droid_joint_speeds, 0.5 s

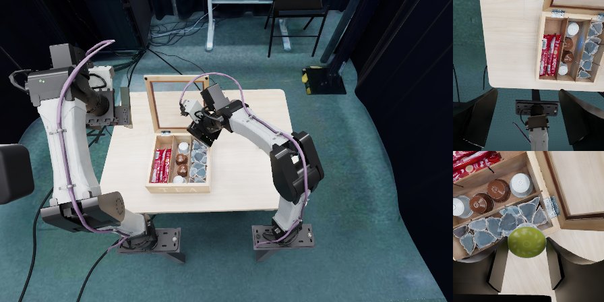R joints 33 100 79 -34 -20 -27, 336 38 137, 26 58 -77, 91 -41 0, 53. L joints 12 85 111 -88 4 9, 269 279 316, 47 2 -88, 3 -100 0, 87. Camera -143 -31 866, 50 -1 -87, -3 -100 0

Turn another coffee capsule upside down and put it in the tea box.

[0.19, 0.51, 0.80, -0.52, 0.04, -0.19, 0.47, 0.00, 0.00, 0.00, 0.00, 0.00, 0.00, 0.00]
